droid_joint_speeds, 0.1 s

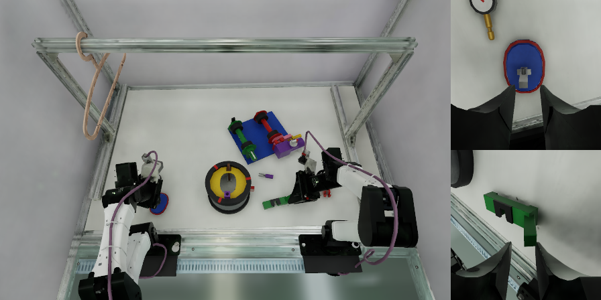R joints -2 76 29 -38 -42 -7, 158 -200 45, 9 67 -73, 15 -74 -66, 30. L joints 9 41 28 -49 14 22, 161 302 75, 46 -16 -87, -30 -95 2, 30. Camera -167 16 969, 51 3 -86, -1 -100 -4

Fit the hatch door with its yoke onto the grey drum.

[0.06, 0.08, -0.07, 0.22, 0.00, 0.10, 0.67, -0.04, 0.04, -0.11, 0.17, -0.02, -0.04, 0.67]
